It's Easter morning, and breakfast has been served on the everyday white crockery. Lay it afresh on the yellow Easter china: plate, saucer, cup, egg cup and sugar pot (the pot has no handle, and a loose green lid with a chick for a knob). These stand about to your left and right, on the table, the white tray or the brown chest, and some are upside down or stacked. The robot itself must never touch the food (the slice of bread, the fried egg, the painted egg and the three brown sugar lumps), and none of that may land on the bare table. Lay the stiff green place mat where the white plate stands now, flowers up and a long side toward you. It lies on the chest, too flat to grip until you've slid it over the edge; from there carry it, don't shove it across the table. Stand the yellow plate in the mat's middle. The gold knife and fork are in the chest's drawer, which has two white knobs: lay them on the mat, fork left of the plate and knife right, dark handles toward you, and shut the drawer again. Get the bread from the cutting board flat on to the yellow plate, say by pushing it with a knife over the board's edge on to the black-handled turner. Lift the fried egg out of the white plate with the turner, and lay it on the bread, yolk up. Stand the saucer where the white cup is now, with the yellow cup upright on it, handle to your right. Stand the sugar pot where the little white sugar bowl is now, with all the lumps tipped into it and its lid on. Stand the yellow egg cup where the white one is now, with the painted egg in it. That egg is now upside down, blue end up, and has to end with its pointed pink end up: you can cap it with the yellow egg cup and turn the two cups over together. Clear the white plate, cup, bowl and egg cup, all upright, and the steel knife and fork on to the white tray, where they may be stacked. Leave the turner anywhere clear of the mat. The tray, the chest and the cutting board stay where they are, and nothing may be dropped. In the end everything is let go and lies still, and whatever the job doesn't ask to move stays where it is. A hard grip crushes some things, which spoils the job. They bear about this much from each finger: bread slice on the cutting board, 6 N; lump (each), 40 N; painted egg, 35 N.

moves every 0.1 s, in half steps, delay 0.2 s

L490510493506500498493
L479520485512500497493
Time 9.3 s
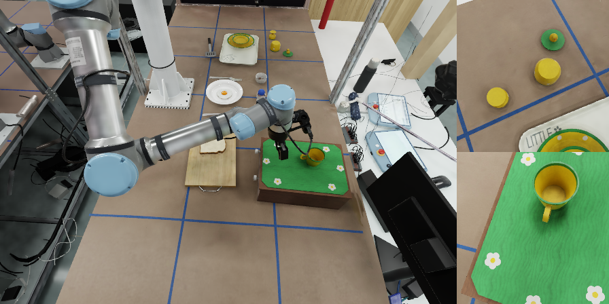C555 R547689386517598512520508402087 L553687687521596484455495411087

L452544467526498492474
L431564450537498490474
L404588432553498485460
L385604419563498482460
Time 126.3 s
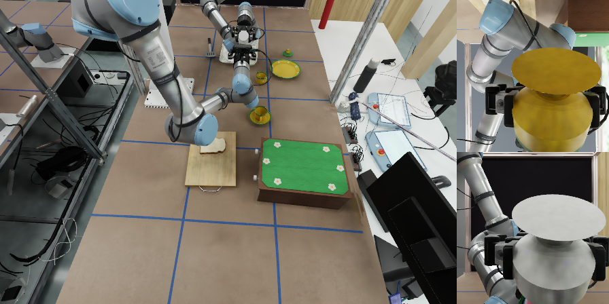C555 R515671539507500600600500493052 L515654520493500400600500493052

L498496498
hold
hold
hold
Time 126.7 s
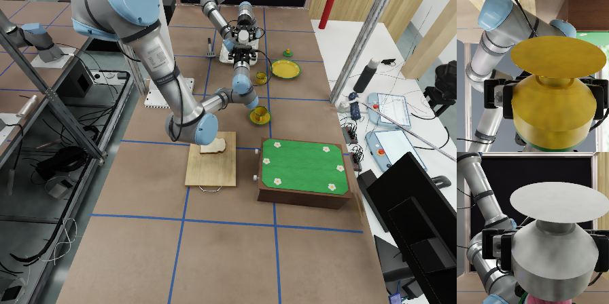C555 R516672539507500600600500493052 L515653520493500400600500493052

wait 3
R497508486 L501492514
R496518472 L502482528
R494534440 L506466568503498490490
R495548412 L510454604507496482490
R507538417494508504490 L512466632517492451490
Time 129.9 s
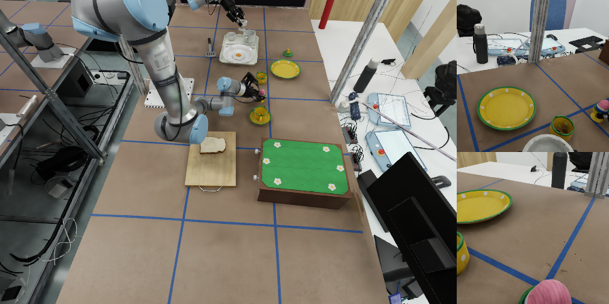C555 R548743524574557537545500410052 L521684617566557451445493417052

L501508512506502496490
L500506508
L500504506
L500504504
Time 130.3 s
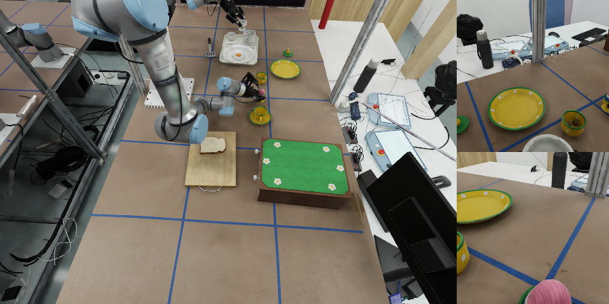C555 R548743524574557537545500410052 L522685619568557453444499417052

hold
hold
hold
hold
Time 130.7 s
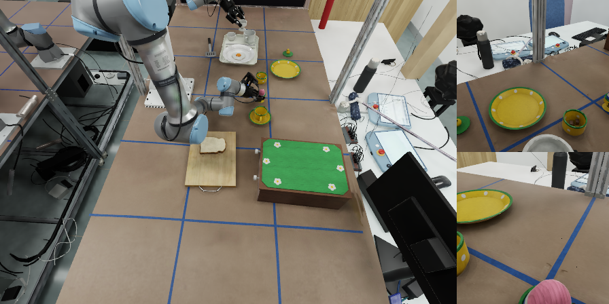C555 R548743524574557537545500410052 L522686620568557454444500417052

hold
R500500500500500500519 L499508516500498500490
R500500500500500500519 L500518532
R500500500500500500519 L498540574500494500490
R500500500500500500519 L499562610500490500490
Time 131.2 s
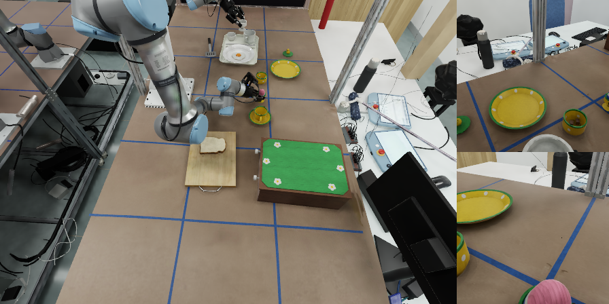C555 R548743524574557537545500410052 L522686621568557454444500417052

R486490495500500500517 L497582648500488500490
R473482488 L496598675500484500490
R442458471 L496606693500484500490
R415438455 L496612703500484500490
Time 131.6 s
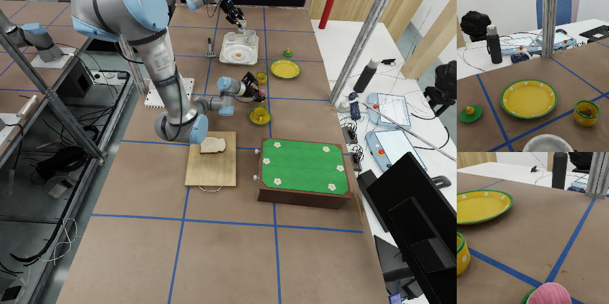C555 R547742524573557537545500411071 L521694635570557456447500415052

R409398447500502502469 L496614709500484500490
R413362445500502502469 L497614711500482500490
R456348427498506506469 L496620693500484500490
R496344408499510510490 L496624673500486500490
